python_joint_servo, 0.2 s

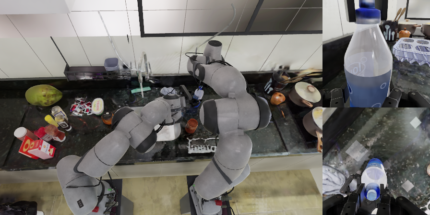R joints 25 12 -29 -113 7 123 38, 591 -341 219, 0 -1 -100, -73 -69 1, 30. L joints -58 57 19 -80 -141 137 138, 593 -348 103, 33 -90 -27, -94 -35 1, 64. Camera -146 -29 1158, 53 -4 -85, -5 -100 1
right.servo_j([0.432, 0.210, -0.508, -1.976, 0.119, 2.153, 0.665])
right.gripper.move(0.030)
left.servo_j([-1.017, 0.999, 0.339, -1.401, -2.465, 2.394, 2.400])
left.gripper.move(0.064)

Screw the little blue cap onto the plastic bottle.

right.servo_j([0.441, 0.211, -0.517, -1.976, 0.132, 2.152, 0.827])
right.gripper.move(0.000)
left.servo_j([-1.018, 0.998, 0.339, -1.401, -2.466, 2.391, 2.403])
left.gripper.move(0.024)
